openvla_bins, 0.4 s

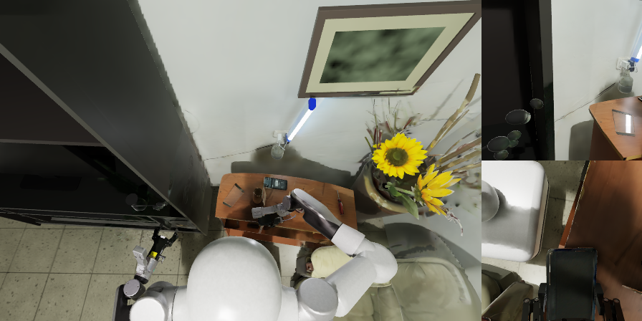R 142 292 1199, -33 46 83, -16 -89 43, 57. L -324 308 1058, 30 -72 62, 95 24 -18, 69. Camera 1223, -2 -44 -90

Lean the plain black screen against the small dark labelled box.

148 108 102 147 142 145 169 128 128 128 128 128 128 255
